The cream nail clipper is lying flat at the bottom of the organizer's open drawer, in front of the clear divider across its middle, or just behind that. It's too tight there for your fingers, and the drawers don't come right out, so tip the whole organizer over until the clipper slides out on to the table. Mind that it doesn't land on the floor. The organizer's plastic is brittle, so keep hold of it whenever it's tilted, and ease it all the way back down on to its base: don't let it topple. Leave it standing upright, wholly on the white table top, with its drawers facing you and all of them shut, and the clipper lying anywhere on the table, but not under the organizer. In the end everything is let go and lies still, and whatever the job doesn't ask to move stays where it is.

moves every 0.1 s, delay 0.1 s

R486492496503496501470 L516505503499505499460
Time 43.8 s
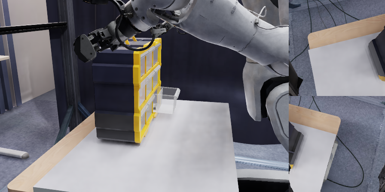C517 R507536603417556497495498600121e636514599 L470530437426557537545501589120e588527412

R472484491506491502470 L532510505498509499460
R456473487510486504480 L551516505496514498460
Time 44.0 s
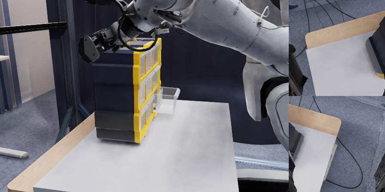C517 R502533601417555494489494599094e632514602 L476532439429558541551501586089e593527410

R447468485512483505500 L562519507496517497460
R442464483513483506500 L565522509495518496460
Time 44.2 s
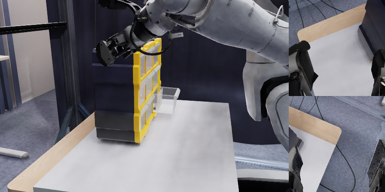C517 R489526597416553487474483595091e619512605 L492536442438561550565503576055e604524407

R442464483513483506500 L565523513495518496460
R449464474513481506500 L559523525496518496460e539477481
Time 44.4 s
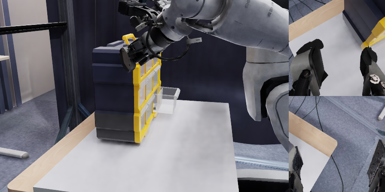C517 R478520592416551480462472588091e607510606 L504541445446564556574504567025e613520404

R457466467514480507500 L554523536496517496466e530477481
R476472454514479507500 L545523549496516497482
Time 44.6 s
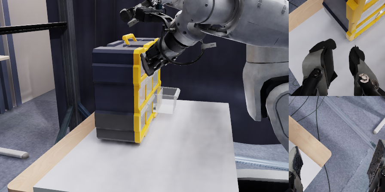C517 R472515587417550475454464581091e601509606 L512544450453566558580504560001e617518402

R493480446514479506500 L536521557497514497500
R509487439514479506500 L525517565499512498500e488503496
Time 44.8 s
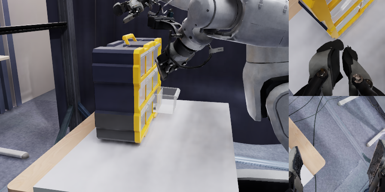C517 R470511576419550468444454569091e596508605 L520550461460569560585504552000e618517402

R518491436513480506500 L517515568500511499500e477508495
R524496435512481505500 L517517568499512498500
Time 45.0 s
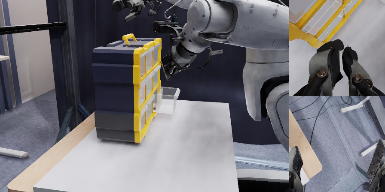C517 R474509563422549461437445555091e595508605 L523553474465570563589504546000e615518402

R525498435512482504500 L515517568499511498500
R527501435511483504500e495498500 L514515568499510499500
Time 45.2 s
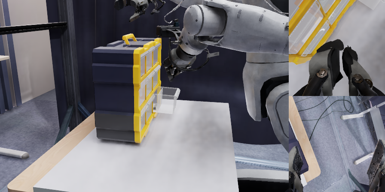C517 R481509547427551455432438539091e594508604 L527558491472572564593503537000e609523407

R527502435510484504500e493497499 L514515568499510498500
R529507437509487504500 L514515568499510498500e471516532
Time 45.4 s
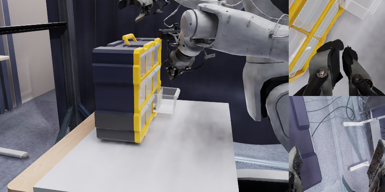C517 R485509538430552452431434530091e593508603 L529560501476572565594502533000e605526412

R529508437507488503500 L513515568499510499500e471514535
R525508449505490502500 L514516567499511499500
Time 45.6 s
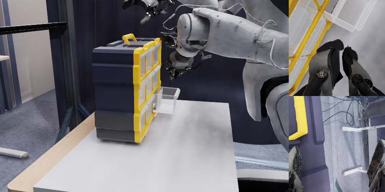C517 R490511525432553449431431521091e591509602 L531564514481573565596502526000e599529419

R519506462504493502500 L514516567499510498500
R510504481502497501500e495496501 L511513553499508499500
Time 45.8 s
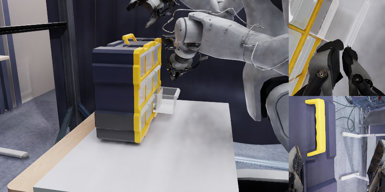C517 R494512518434554448431429515091e590510600 L534567527487574566598501519000e594530427

R504502492e497493505 L509509541499506499500
L504505520499503500500
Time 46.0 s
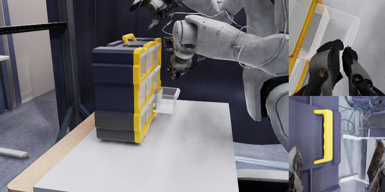C517 R495513516434554447431429514091e589510600 L536569536490575566599500515000e591531433

L501500507
hold
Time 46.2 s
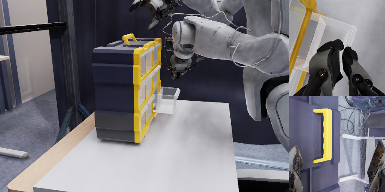C517 R495512516434554447431429514091e589509601 L536569537490575566599500514000e590531435

hold
L496505502
L493510505
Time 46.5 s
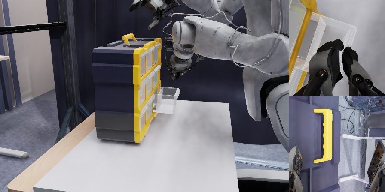C517 R495512516434554447431429514091e589509601 L536570538490575566599501514000e590531435

L490516508
L488518510500501499500
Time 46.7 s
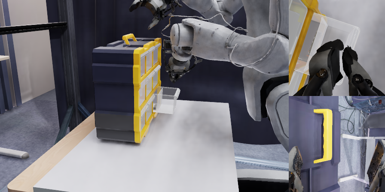C517 R495513516434554447431429514091e589509601 L534573539490575566599501514000e588531436

L489521508
L489522507
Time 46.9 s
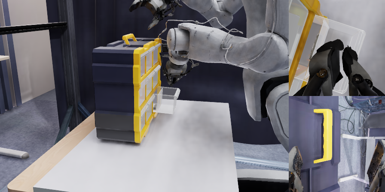C517 R495513516434554447431429514091e589509601 L531578541491574566599500513000e585531438

L494525503
L498525501
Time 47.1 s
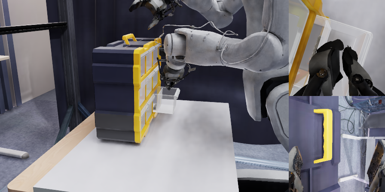C517 R495513516434554447431429514091e589509601 L530583542491574566599500513000e583530438

L501522500
L500519499
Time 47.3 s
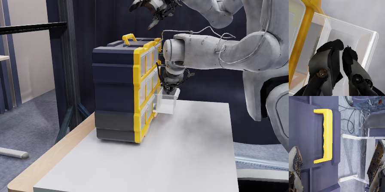C517 R495513516434554447431429514091e589509601 L530587542491574566599500513000e582530439

L504510498
L509504496
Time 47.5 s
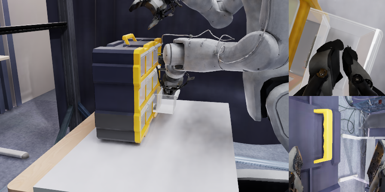C517 R495513516434554447431429514091e589509601 L530589542491575566599500513000e582530438

L516502496
L520502495
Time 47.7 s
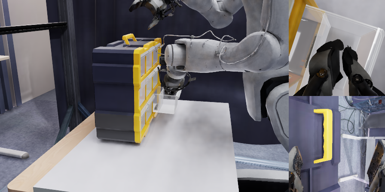C517 R495513516434554447431429514091e589509601 L533589542491574566599500513000e584531437

L521502495
L520501495
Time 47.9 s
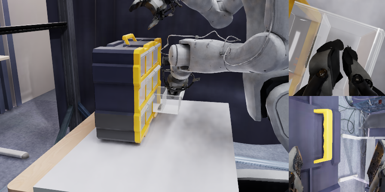C517 R495513516434554447431429514091e589509601 L537589541491574566599500513000e587531436

L516501496
L513501496
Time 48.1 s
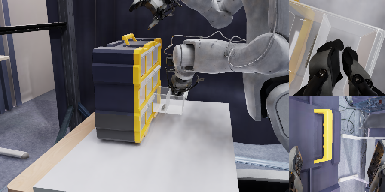C517 R495513516434554447431429514091e589509601 L539588540490574566599500514000e589531434

L510503497
L508504498
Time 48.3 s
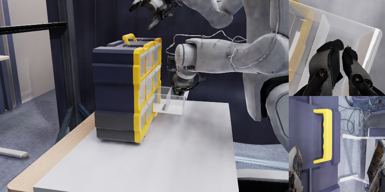C517 R495513516434554447431429514091e589509601 L540588540490574566599501514000e590531434

L502498499
L498492500
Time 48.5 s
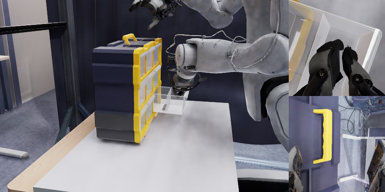C517 R495513516434554447431429514091e589509601 L540588540491575566599500514000e590531434

L495471494
L492450488
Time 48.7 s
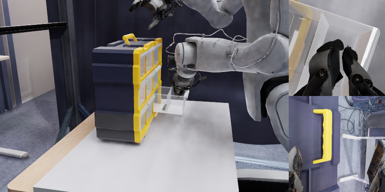C517 R495513516434554447431429514091e589509601 L540581538492575565599499513000e590531433

L493462477505496504500
L496484467508492506500
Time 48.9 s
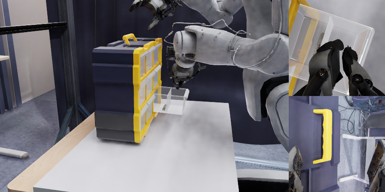C517 R495513516434554447431429514091e589509601 L537573533487571569599502517000e594530428

L501496449509487505500
L500492441512484506500
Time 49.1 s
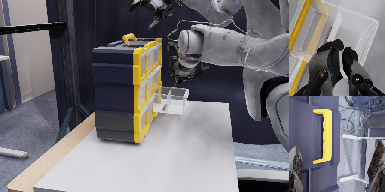C517 R495513516434554447431429514091e589509601 L537572527479567572597504524000e600528420

L499494435513483507500
L499496435513484507500
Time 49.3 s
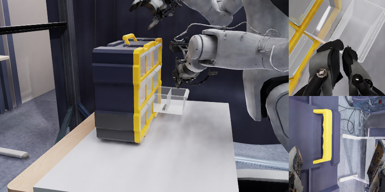C517 R495513516434554447431429514091e589509601 L536569511463554575591507540000e610522406

L494501436511485506500
L488504437510485506500
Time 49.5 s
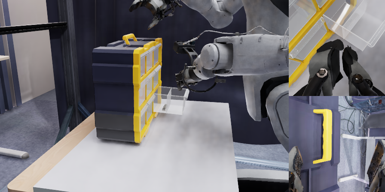C517 R495513516434554447431429514091e589509601 L534569502455547576588508547000e615517400

L481510438510486505500
L478515440509487505500
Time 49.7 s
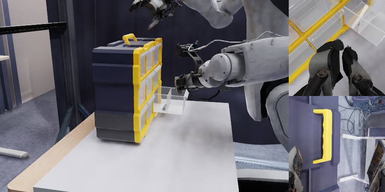C517 R495513516434554447431429514091e589509601 L529570487443536574581507559000e619513396

L472518442507487505500
L470519444507488504500
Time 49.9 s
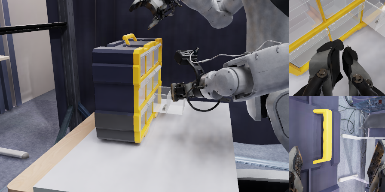C517 R495513516434554447431429514091e589509601 L525572478437531571576506565000e619512395

L468518445508488504500
L467518446508489505500
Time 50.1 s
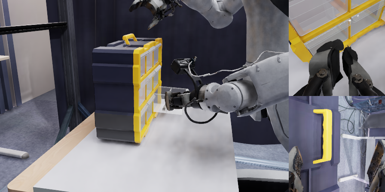C517 R495513516434554447431429514091e589509601 L517576465429522567569504572000e616514395

L467518446508489505500
L466517446508488505500
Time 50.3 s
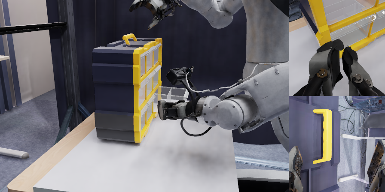C517 R495513516434554447431429514091e589509601 L512578456425517563565502576000e614515396

L473514457506490503500
L480511469505493502500
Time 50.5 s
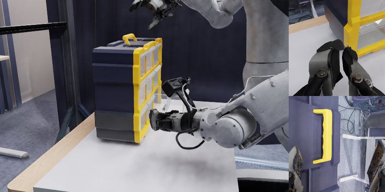C517 R495513516434554447431429514091e589509601 L506581446419511558558499582000e609518398

L489505485503497501500
L495502495
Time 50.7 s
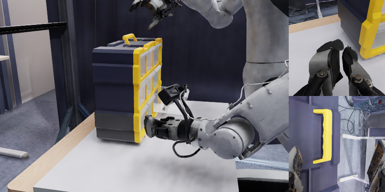C517 R495513516434554447431429514091e589509601 L504582443418510556556498583000e607519399

hold
hold
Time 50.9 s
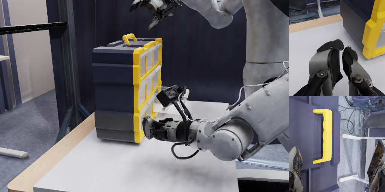C517 R495513516434554447431429514091e589509601 L504582443418510556556498583000e607519399

hold
R500502498500500501460
R499504497501500503460
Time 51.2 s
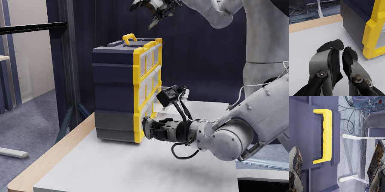C517 R495512516434553447431429514078e589509600 L504582443418510556556498583000e607519399

R500506496501500504463
R500506495501500504482
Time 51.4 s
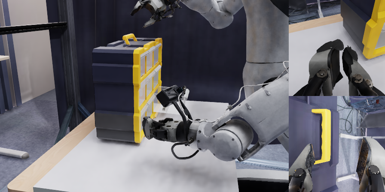C517 R494513515432552448434426514048e590510600 L504582443418510556556498583000e607519399

R500507495501500503493
R500506495500500503500
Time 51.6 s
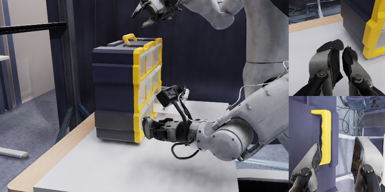C517 R494515515430550449436425513041e591510600 L504582443418510556556498583000e607519399

R500506495500500504500
R500507495501500504500
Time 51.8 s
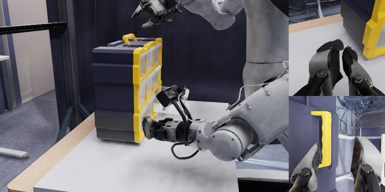C517 R494515514429548449438422514041e591511600 L504582443418510556556498583000e607519399

R501507496501500503500
R501506496501500503500
